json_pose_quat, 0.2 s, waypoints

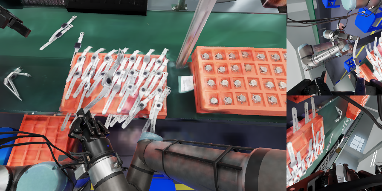R 202 190 253, 83 51 -22, -8 51 86, 21. L 342 289 467, -50 -80 -33, 48 6 -88, 59. Camera 75 -5 710, 39 1 -92, 1 -100 -1
{"right": {"position": [0.202, 0.190, 0.253], "rotation": [0.429, 0.205, 0.755, 0.452], "gripper": 0.021}, "left": {"position": [0.342, 0.289, 0.467], "rotation": [0.053, -0.370, -0.726, 0.577], "gripper": 0.059}}

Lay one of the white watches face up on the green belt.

{"right": {"position": [0.205, 0.205, 0.301], "rotation": [0.450, 0.201, 0.661, 0.565], "gripper": 0.000}, "left": {"gripper": 0.058}}
